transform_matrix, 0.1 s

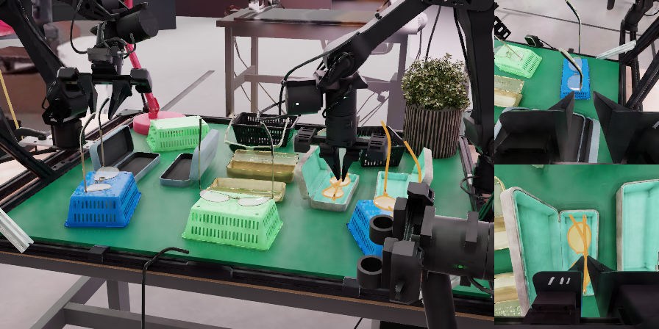R -54 -171 42, 19 -4 -98, -10 -99 2, 4. L -143 290 162, -65 -14 -74, -23 97 1, 28. Camera -1178 -266 485, 91 23 -35, 25 -97 0
right matrix: 0.977 -0.098 0.187 -0.054 -0.092 -0.995 -0.039 -0.171 0.190 0.020 -0.982 0.042; gripper: 0.004
left matrix: -0.722 -0.228 -0.653 -0.143 -0.179 0.974 -0.142 0.290 0.668 0.014 -0.744 0.162; gripper: 0.028

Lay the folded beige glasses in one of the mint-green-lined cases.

right matrix: 0.978 -0.099 0.186 -0.055 -0.093 -0.995 -0.038 -0.171 0.189 0.020 -0.982 0.038; gripper: 0.000
left matrix: -0.722 -0.228 -0.653 -0.144 -0.179 0.974 -0.142 0.290 0.668 0.014 -0.744 0.162
